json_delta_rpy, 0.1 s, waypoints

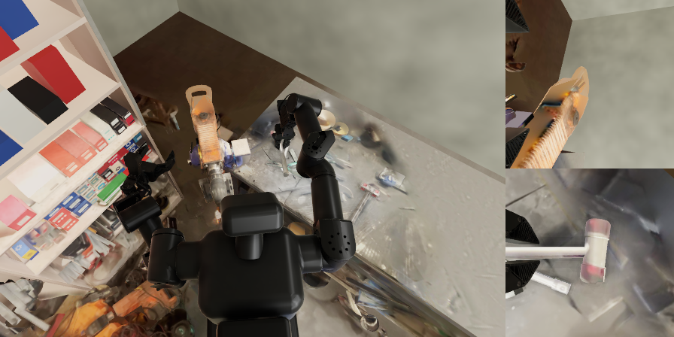R 588 -177 28, 8 0 -100, 4 -100 0, 20. L 483 334 216, 93 -27 -26, -28 -96 -1, 103. Camera -160 1 1185, 48 -3 -88, -5 -100 0

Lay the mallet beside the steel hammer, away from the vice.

{"right": {"position": {"x": 0.3, "y": -1.8, "z": 33.2}, "rotation": {"roll": 0.4, "pitch": 0.3, "yaw": -0.3}, "grip": 0.00}}
